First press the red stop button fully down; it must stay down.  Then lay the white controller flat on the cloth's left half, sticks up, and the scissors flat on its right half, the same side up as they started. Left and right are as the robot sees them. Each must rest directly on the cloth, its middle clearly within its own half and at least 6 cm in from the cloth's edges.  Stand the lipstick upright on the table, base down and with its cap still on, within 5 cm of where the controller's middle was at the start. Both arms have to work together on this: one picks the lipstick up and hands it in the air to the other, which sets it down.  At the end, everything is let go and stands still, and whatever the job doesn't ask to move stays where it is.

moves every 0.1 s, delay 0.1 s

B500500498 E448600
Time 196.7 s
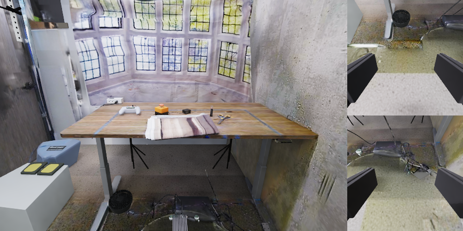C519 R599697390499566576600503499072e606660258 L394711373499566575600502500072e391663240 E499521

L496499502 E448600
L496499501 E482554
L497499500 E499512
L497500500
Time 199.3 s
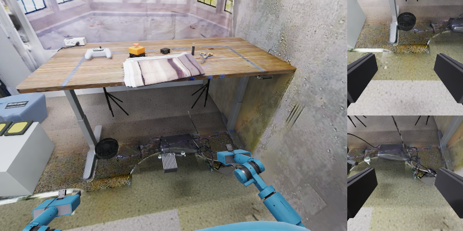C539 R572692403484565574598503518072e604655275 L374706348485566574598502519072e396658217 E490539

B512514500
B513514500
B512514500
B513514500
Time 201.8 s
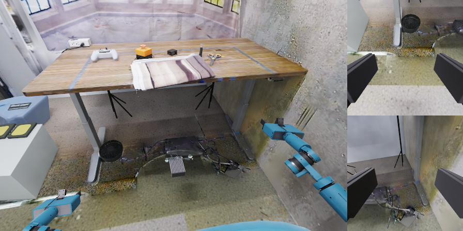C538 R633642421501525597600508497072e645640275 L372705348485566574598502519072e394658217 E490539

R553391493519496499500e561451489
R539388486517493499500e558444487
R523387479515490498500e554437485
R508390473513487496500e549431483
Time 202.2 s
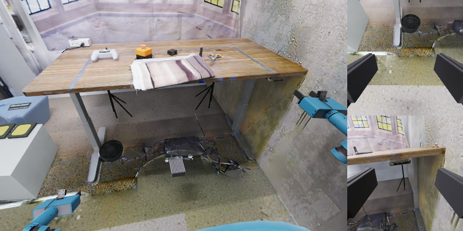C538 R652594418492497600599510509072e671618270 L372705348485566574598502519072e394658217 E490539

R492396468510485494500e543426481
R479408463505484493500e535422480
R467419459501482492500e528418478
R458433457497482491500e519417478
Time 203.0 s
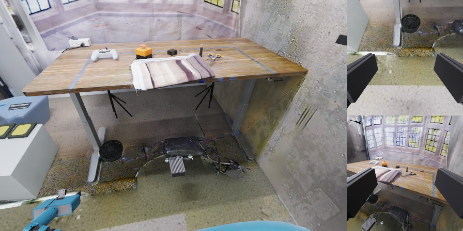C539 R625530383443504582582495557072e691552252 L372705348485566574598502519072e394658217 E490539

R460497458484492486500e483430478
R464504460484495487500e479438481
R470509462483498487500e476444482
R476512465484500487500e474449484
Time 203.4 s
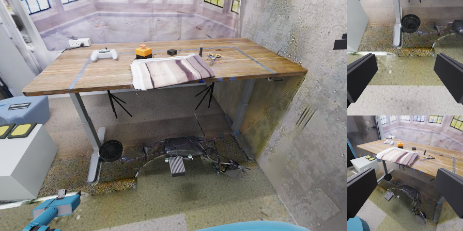C539 R607530364438535570574497567072e684524244 L372705348485566574598502519072e394658217 E490539

R481513469486501488500e474457486
R487513473487502490500e476464488
R491512478489502491500e478471490
R494509482492502493500e482477493
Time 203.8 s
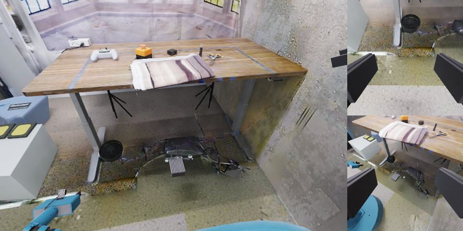C539 R600537351447559561575500566072e674506238 L372705348485566574598502519072e394658217 E490539

R496506487495502495500e487485494
R498504493497502497500e492491497
R499501498e497496500
hold
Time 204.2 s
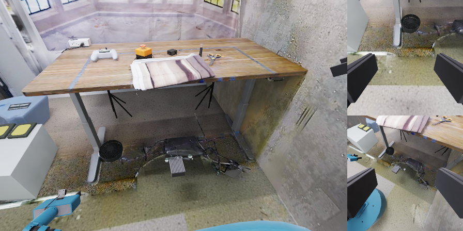C539 R598539346453567558577500564072e669500236 L372705348485566574598502519072e394658217 E490539

hold
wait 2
L497499499500500501500e499500499
L486498498501501504500e493499497
L471496496501502509500e486498493
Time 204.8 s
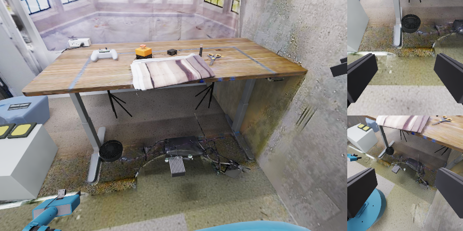C539 R598539346453567558577500564072e669500236 L371705348484565574598503519072e393657216 E490539

L456493493501503514500e479496491
L443487491501505518500e472494488
L432481489501506522500e466492485
L424472489501507526500e461488483
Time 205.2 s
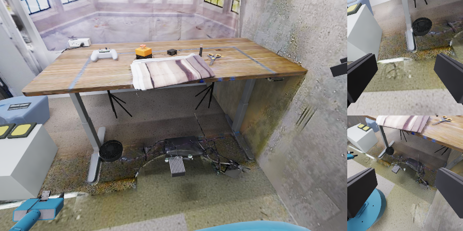C539 R598539346453567558577500564072e669500236 L354701346476560576597522514072e385656213 E490539

L419463488501509531500e456484482
L417452488500511534500e453479480
L418441488498513537500e449474481
L423428491498515541500e447468482
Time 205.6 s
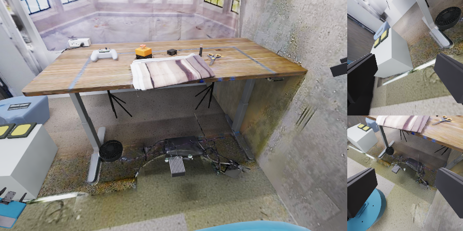C539 R598539346453567558577500564072e669500236 L315682340462542582573569499072e364647204 E490539

L431417494497516544500e446462483
L443408497496517546500e446455486
L457402501495519548500e447449489
L472399506494521550500e449443493
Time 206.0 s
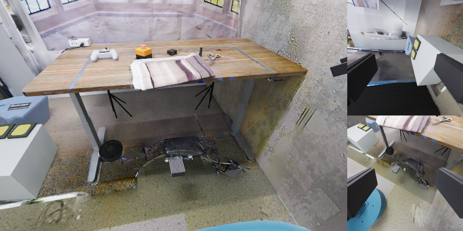C539 R598539346453567557577500564072e669500236 L288644338464519591509598483072e341630198 E490539

L489398510493522552500e453439499
L506401513492523553500e456433503
L523408516492525553500e461429509
L535415517492526555500e467427514
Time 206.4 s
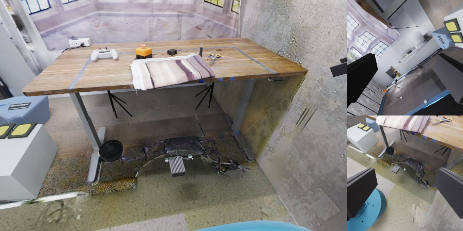C539 R598539346453567557577500564072e669500236 L286601343489510599429569485072e321603198 E490539

L548425517491527554500e474426520
L557435515491528553500e480426526
L562447513492528552500e488427530
L566457511492529551500e494428535
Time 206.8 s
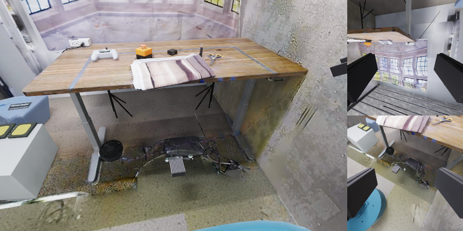C539 R598539346453567557577500564072e669500236 L305573349515524596401503514072e310575205 E490539

L569470508491531549500e501432540
L567475505491531547500e508435542
L564480501492530545500e514440544
L562487498492531542500e519446544
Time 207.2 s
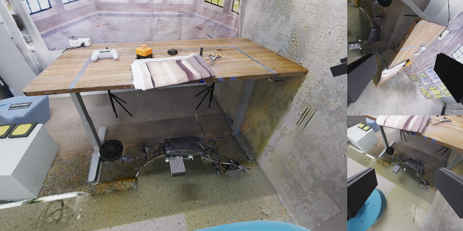C539 R598539346453567557577500564072e669500236 L337558352527558577451439562072e311543223 E490539

L558492495491530539500e524451545
L555494494491529536500e528456545
L551496492491529534500e530462544
L546496491492527531500e532468541
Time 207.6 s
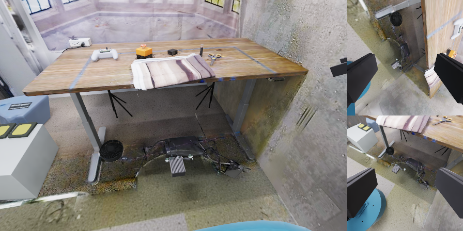C539 R598539346453567557577500564072e669500236 L361555349517581556523442578072e321522242 E490539

L542497491492525528500e532473538
L538498490492523525500e532478535
L535499490492521521500e531483531
L531499491493519518500e529486528
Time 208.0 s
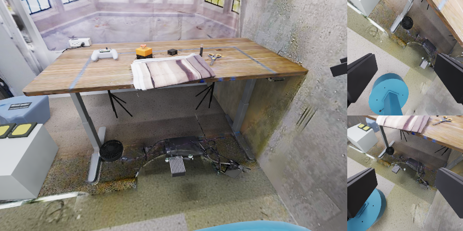C539 R598539346453567557577500564072e669500236 L378554344499591541570471565072e334511258 E490539

L526499492494516516500e526489523
L521499493495513513500e523492519
L516499495496510510500e517495515
L512500496497507507500e513496511
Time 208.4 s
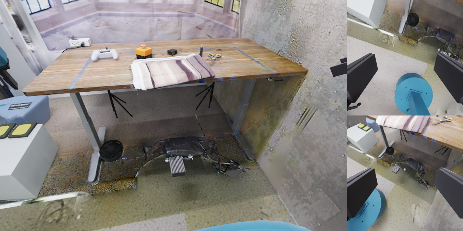C539 R598539346453567557577500564072e669500236 L388553341488593535586493550072e344507267 E490539

L507500498499504504500e507498505
L502499500e502499502
L501500500
hold
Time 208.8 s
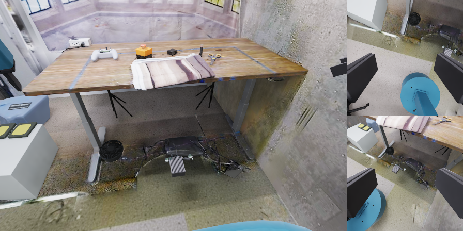C539 R598539346453567557577500564072e669500236 L390553340484593534590500544072e348506271 E490539

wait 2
B506501500
B511501500
B515501500
B518501500
B518501500
B519501500
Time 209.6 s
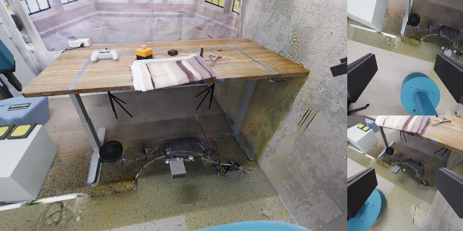C538 R602537347453567558577500564072e672498237 L394551341484593534590500544072e351504271 E490539

B519501500
B519501500
B519501500
B518501500
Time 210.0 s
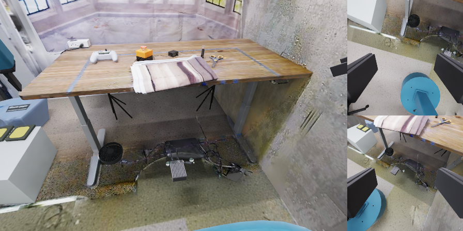C539 R599538347453567557577500564072e670499237 L391553341484593534590500544072e349505272 E490539

B518501500
B518501500
B519501500
B519501500
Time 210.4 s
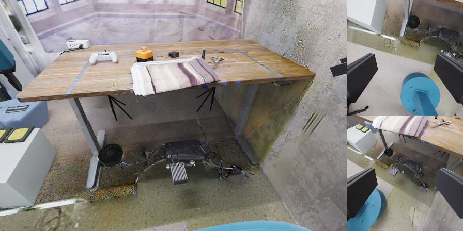C539 R595539345453567558577500564072e666500235 L388553339484593534590500544072e345506269 E490539

B519501500
B519501500
B518502500
B518502500
